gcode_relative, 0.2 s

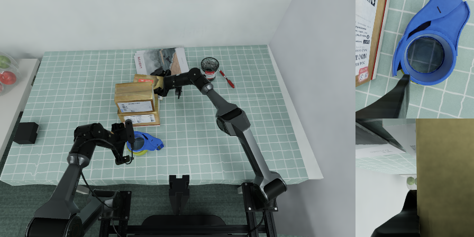R 507 126 84, 17 88 -44, -98 18 0, 75. L 189 221 129, 15 -31 -94, -98 -19 -9, 99. Camera -92 46 891, 46 -3 -89, -5 -100 1

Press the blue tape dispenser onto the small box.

T1 G91 G1 X-0.2 Y0.7 Z-1.0 A0.0 B0.0 C0.0 S51.8
T2 G91 G1 X0.0 Y0.0 Z0.0 A0.0 B0.0 C0.0 S99.8
